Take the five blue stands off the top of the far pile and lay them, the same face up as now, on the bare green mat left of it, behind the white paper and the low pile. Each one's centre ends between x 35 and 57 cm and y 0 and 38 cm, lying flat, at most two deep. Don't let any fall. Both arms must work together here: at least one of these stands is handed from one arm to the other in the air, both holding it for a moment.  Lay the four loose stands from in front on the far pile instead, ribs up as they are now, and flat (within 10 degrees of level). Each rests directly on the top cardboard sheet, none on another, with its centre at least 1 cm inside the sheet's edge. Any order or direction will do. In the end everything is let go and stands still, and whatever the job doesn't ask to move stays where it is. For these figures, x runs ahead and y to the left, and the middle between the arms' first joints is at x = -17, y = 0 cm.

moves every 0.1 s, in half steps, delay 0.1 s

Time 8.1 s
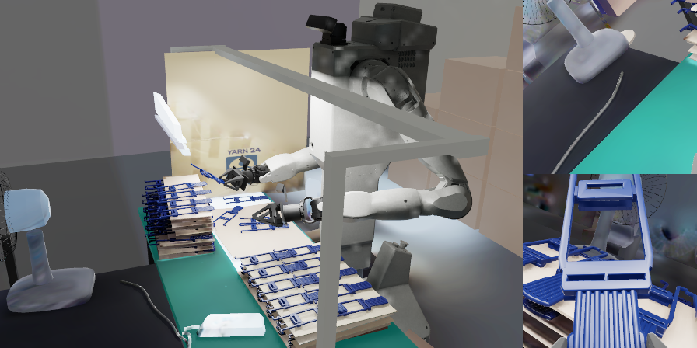C520 R459690738430487430436468570038e600673802 L494682636402518510519556581084e656668638

R527494435518480524490 L490492522476526506500
R519490433521482523490 L488492521476526506495
R516486430523482523490 L488494520476526504495
R512484429524484524490 L488492520476526506500
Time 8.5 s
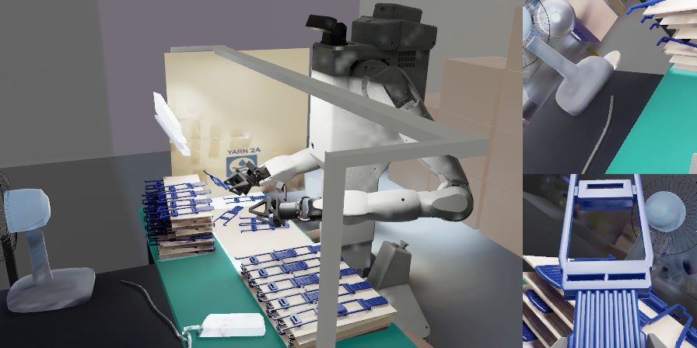C520 R465690723444489418434447552038e597675801 L492681641405518526531571564079e652665626

R510482430526486524490 L488490520476526506500
R508482429527486522490 L490492522474526505500
R508482429527486522490 L488492520476526506500
R505482431527484522490 L488492520476526506500
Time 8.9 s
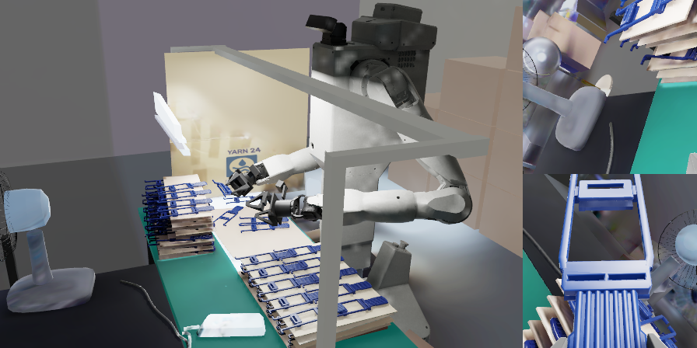C520 R467687709454497411439428534038e592677800 L490679646410520539537581545079e647663617

R505484431527484522490 L486494519474526503500
R505484433527486522490 L488492520476524504500
R505484439524488519490 L488488513480520505500
R504488455516490515490 L491494508484514504500
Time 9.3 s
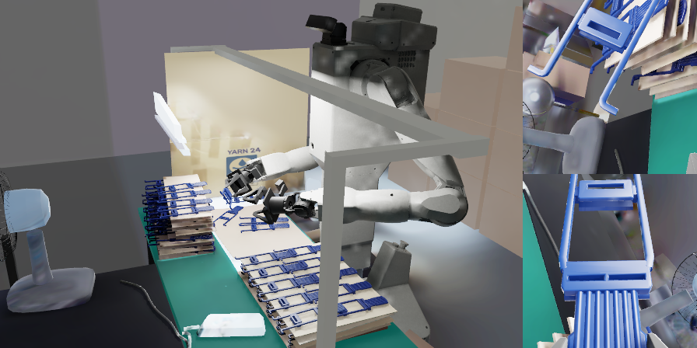C520 R468685696462508408448416514038e585678799 L488677650417524550540588525079e641662610

R504490466513492512490 L493498509487512502500
R504494470512492510490 L495500509489512501500
R504496472512494510490 L498500508491512502500
R503494474510494509490 L495498503491508502500
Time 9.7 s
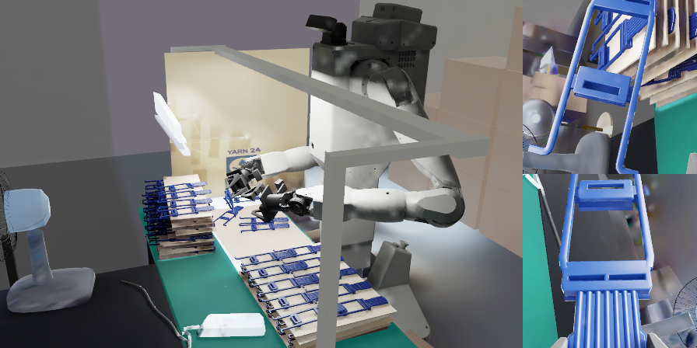C520 R469684691466512407453412505038e581679798 L487676652420526554541590516079e638661607

R502496480507496506490 L498500501492506500500
R502498486505496504490 L499500504494504500500
R502500486505498504490 L499500504496506501500
R502500484507496504490 L498500506496506501500
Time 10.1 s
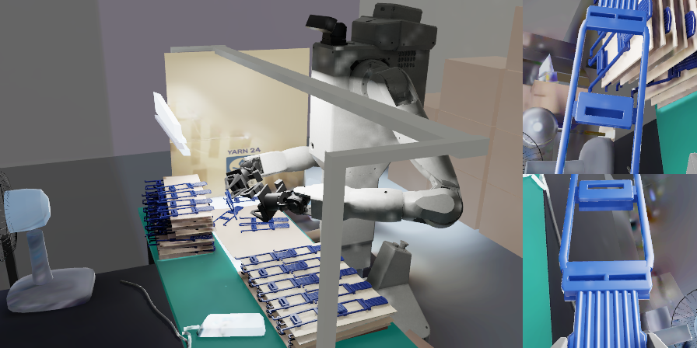C520 R469683688468515407457410500038e578680797 L486676653422528556540591510079e636660605

R503496482507496504490 L496500505494506500500
R502496486505498504490 L498500501494504500500
R502498494
hold
